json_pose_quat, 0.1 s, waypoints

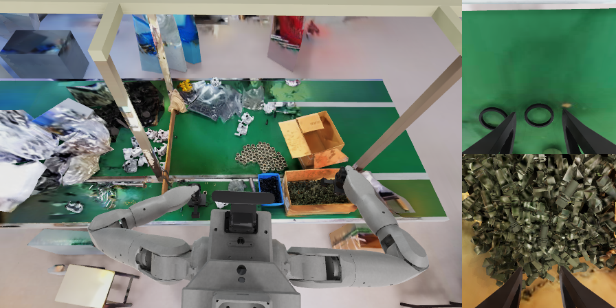R 450 -576 124, -4 -16 -99, 98 -18 -1, 37. L 378 217 13, 0 -1 -100, -4 100 -1, 46. Camera -108 38 1422, 51 0 -86, 3 -100 2
{"right": {"position": [0.450, -0.576, 0.124], "rotation": [0.051, 0.767, 0.636, -0.066], "gripper": 0.037}, "left": {"position": [0.378, 0.217, 0.013], "rotation": [0.001, 0.021, -1.000, 0.007], "gripper": 0.046}}

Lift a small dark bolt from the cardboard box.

{"right": {"position": [0.452, -0.581, 0.101], "rotation": [0.057, 0.769, 0.633, -0.066]}, "left": {"position": [0.379, 0.217, 0.013]}}
